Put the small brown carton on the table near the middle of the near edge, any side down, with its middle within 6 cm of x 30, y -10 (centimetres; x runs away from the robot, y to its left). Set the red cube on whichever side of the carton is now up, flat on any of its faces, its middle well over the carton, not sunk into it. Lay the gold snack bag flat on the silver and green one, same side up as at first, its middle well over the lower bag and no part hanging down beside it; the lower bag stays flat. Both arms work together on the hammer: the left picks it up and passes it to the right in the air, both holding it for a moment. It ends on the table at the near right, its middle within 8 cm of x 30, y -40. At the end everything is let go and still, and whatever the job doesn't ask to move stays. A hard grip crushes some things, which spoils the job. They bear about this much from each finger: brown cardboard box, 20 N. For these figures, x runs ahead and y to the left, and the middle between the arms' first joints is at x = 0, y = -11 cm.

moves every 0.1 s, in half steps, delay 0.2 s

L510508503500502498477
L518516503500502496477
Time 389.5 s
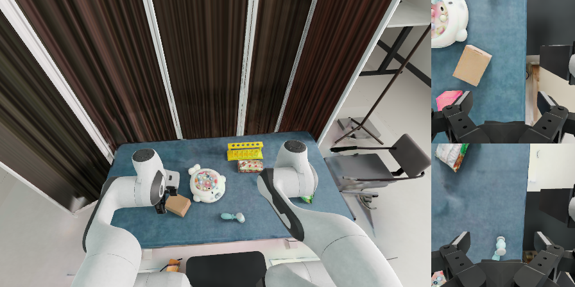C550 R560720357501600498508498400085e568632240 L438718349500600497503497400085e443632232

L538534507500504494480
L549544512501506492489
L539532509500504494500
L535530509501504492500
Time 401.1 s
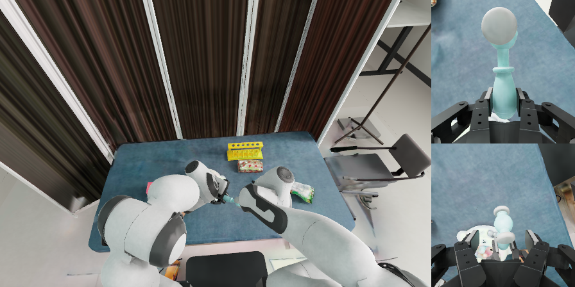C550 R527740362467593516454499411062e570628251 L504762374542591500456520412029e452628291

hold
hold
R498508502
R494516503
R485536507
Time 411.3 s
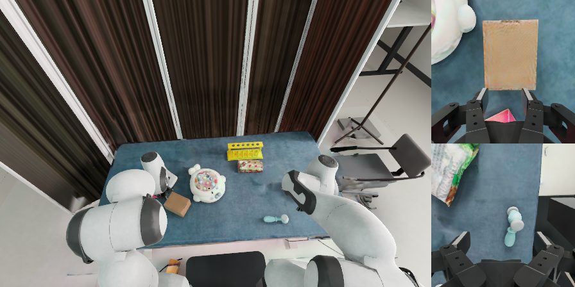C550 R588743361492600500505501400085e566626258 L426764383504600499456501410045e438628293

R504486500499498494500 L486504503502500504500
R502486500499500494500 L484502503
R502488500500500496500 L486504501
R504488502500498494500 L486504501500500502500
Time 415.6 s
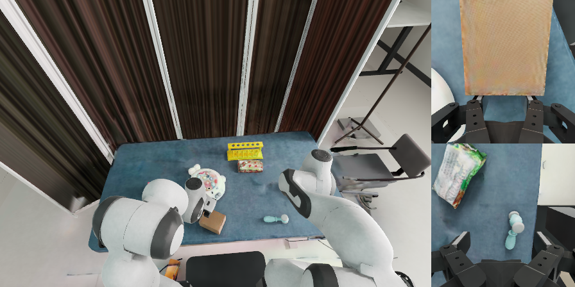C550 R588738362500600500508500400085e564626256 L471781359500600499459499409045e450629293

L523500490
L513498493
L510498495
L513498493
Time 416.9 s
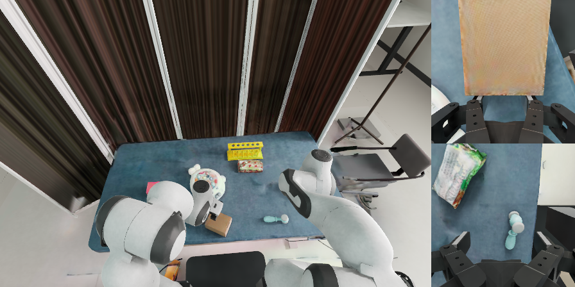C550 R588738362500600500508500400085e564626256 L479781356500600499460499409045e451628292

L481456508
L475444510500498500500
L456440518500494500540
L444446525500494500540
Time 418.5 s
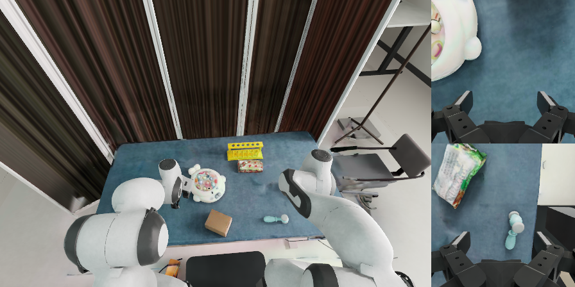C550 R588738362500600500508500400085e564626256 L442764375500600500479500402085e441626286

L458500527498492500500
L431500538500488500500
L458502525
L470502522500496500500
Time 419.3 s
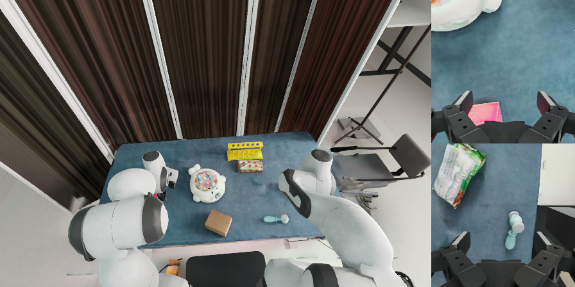C550 R588738362500600500508500400085e564626256 L422764385499600500491500400085e439629295

L460500527500490498500
L437500535500490500500
L460504525
L478502518500496500500
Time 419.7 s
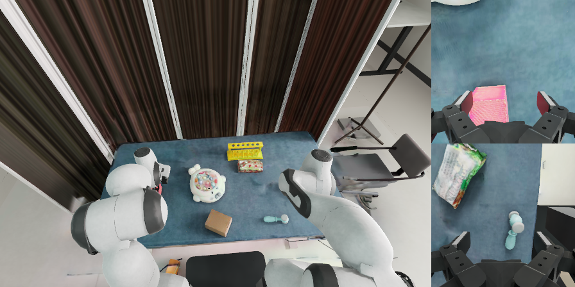C550 R588738362500600500508500400085e564626256 L412764391500600500497500400085e437630299

L477500516
L468500517500496500500
L477502514
L485502511500498498500
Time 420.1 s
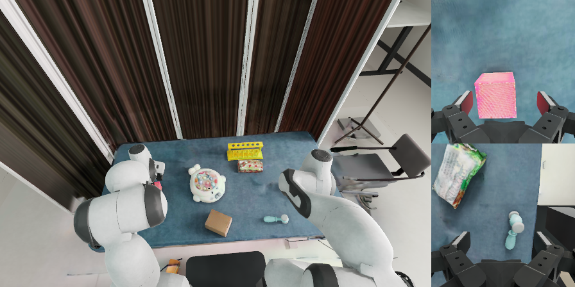C550 R588738362500600500508500400085e564626256 L406764394499600500500500400085e436632303

L487502509
L485502509498498500500
L487502509
L487502511500498500500
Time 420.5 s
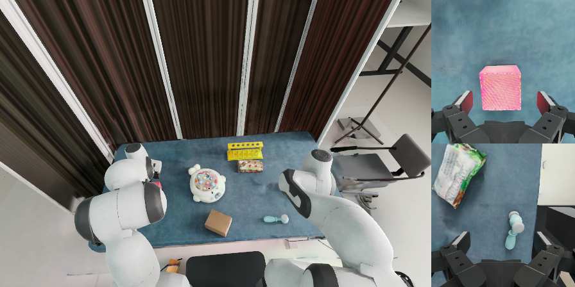C550 R588738362500600500508500400085e564626256 L402764396500600500502500400085e435633305

L487500509
L492502505
L498502504
hold
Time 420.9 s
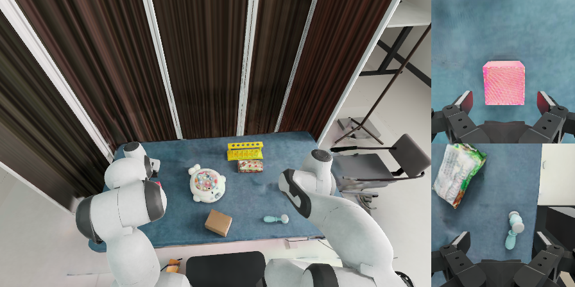C550 R588738362500600500508500400085e564626256 L400764398500600500503500400085e435634307

hold
hold
L500508500500498500500
L500516500
L500532500
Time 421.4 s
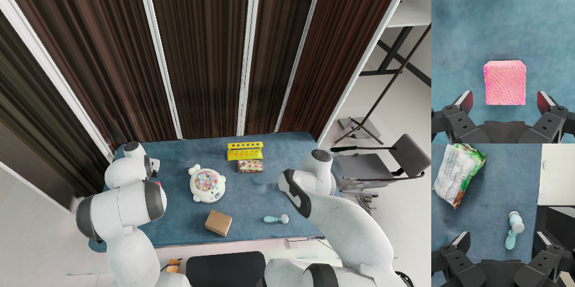C550 R588738362500600500508500400085e564626256 L400764398500600500504500400085e435635307

L502544500500498500500
L502556500
L500560502
L498550502
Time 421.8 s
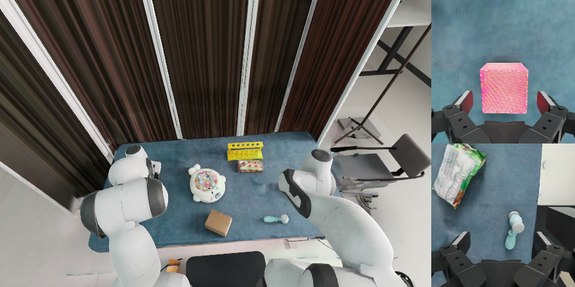C550 R588738362500600500508500400085e564626256 L400771397500600499505499400085e435637311

L500540502
L500520502
L500512502
L500502502500498500460
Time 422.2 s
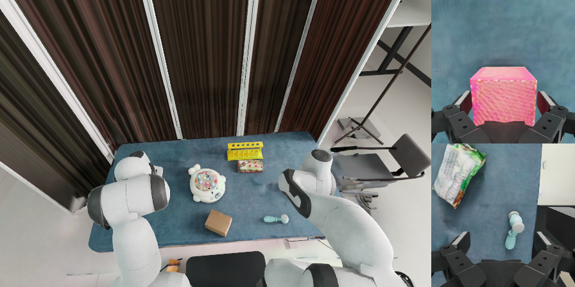C550 R588738362500600500508500400085e564626256 L400781397500600499505499400085e434641317

L500496502500498500460
L500492502500500500460
L500488500500500500460
L500480498500500500466
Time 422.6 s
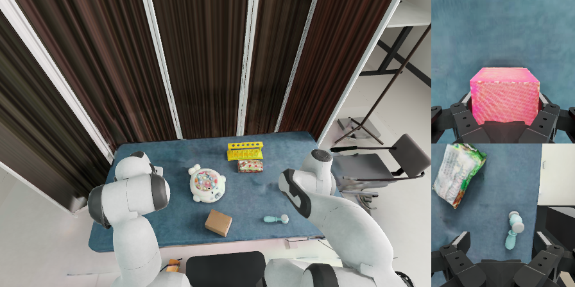C550 R588738362500600500508500400085e564626256 L400782398500600499506499400068e434642318

L498474498500500500470
L500452496500500500470
L500434496500500500470
L500422496
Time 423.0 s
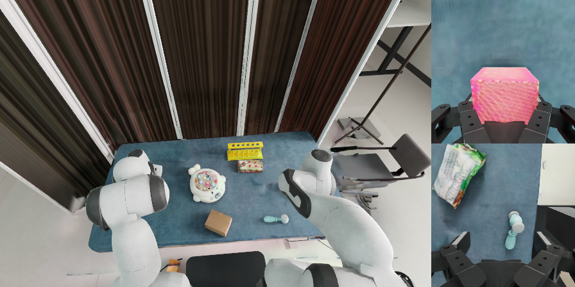C550 R588738362500600500508500400085e564626256 L400777398500600500506500400060e434640315

L500426496
L500450496
L500468498
L498488498
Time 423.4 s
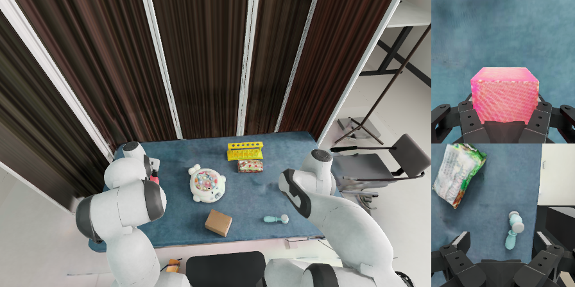C550 R588738362500600500508500400085e564626256 L400762398501600500506500400060e434634307

L498496498
hold
hold
L511500493
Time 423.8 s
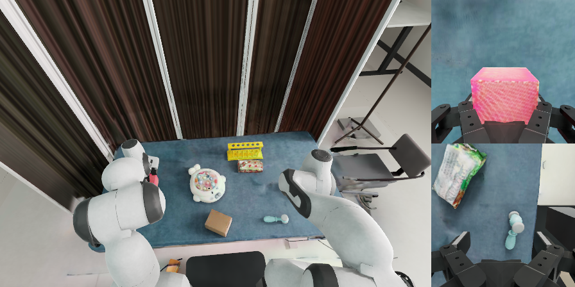C550 R588738362500600500508500400085e564626256 L400760398500600500506500400060e435633304

L523500486500502500490
L546498476500506500490
L557498471500508500490
L546498476502506502490
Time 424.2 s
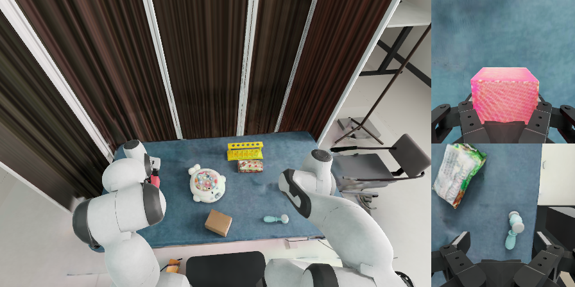C550 R588738362500600500508500400085e564626256 L403760396500600499504499400060e435632303

L542500477502506502490
L548500472500508500490
L565500467500508500490
L542498479
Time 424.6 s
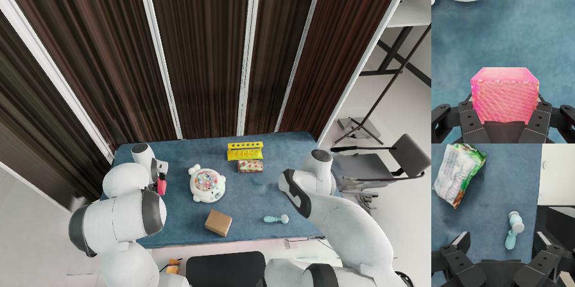C550 R588738362500600500508500400085e564626256 L414760390500600499499499400060e437630297

L538500479502506500490
L546500474500508500490
L569498466500508500490
L544498478
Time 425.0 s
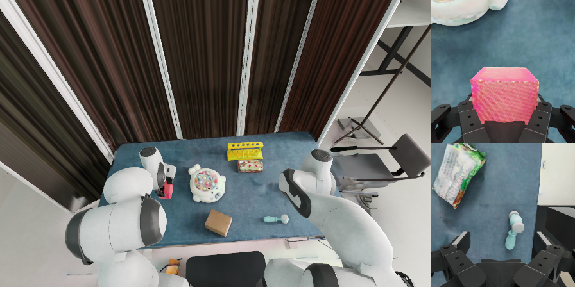C550 R588738362500600500508500400085e564626256 L424760385500600499493499400060e438628292

L536500481502506500490
L544500474502508500490
L569498466502508500490
L544498478
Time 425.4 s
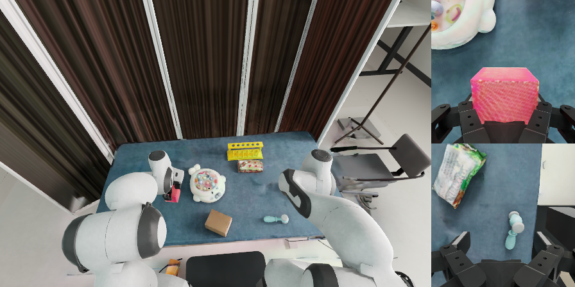C550 R588738362500600500508500400085e564626256 L435759380500600499488499401060e440626286

L536500481500506500490
L546500476500508500490
L569498466500510500490
L544498478
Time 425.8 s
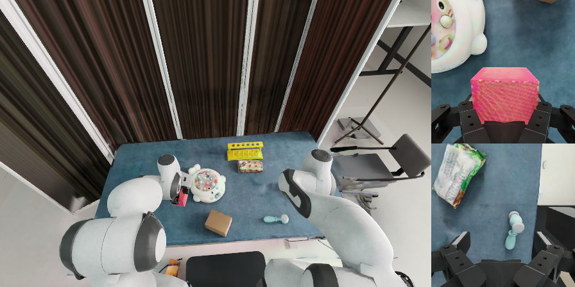C550 R588738362500600500508500400085e564626256 L445759374500600499483499401059e441625282

L534500481500504500490
L546500476500506500490
L569498466502510500490
L546498478
